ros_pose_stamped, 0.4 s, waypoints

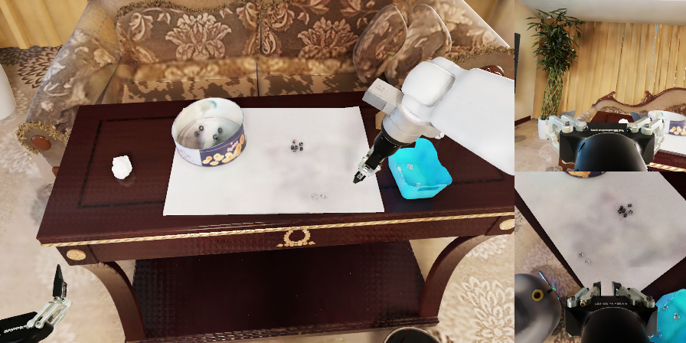R 657 -202 74, 18 20 -96, 78 -63 1, 21. L 419 428 149, 98 17 5, 17 -98 8, 103. Camera 86 58 765, 66 -3 -75, -5 -100 0
right_pose: {position: {x: 0.6572, y: -0.2020, z: 0.0738}, orientation: {x: -0.893, y: -0.429, z: -0.123, w: 0.053}}
right_gripper: {position: 0.0207}
left_pose: {position: {x: 0.4187, y: 0.4280, z: 0.1492}, orientation: {x: -0.683, y: -0.088, z: -0.725, w: 0.033}}
left_gripper: {position: 0.1030}

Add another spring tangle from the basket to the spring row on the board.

right_pose: {position: {x: 0.6674, y: -0.3645, z: 0.1011}, orientation: {x: -0.949, y: -0.266, z: -0.166, w: 0.023}}
right_gripper: {position: 0.0203}
